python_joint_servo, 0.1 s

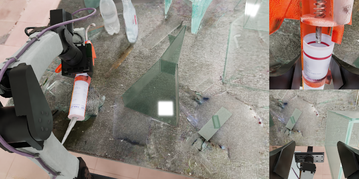R joints -12 85 110 -86 -6 -9, 277 -278 318, 48 -1 -87, -2 -100 0, 87. L joints 16 102 74 -44 1 1, 349 326 83, 31 7 -95, 25 -97 1, 51. Camera 0 3 709, 44 18 -88, 20 -97 -10
right.servo_j([-0.206, 1.492, 1.923, -1.507, -0.096, -0.164])
right.gripper.move(0.087)
left.servo_j([0.273, 1.773, 1.287, -0.762, 0.010, 0.017])
left.gripper.move(0.051)

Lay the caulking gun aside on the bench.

left.servo_j([0.311, 1.846, 1.318, -0.723, 0.013, -0.058])
left.gripper.move(0.020)
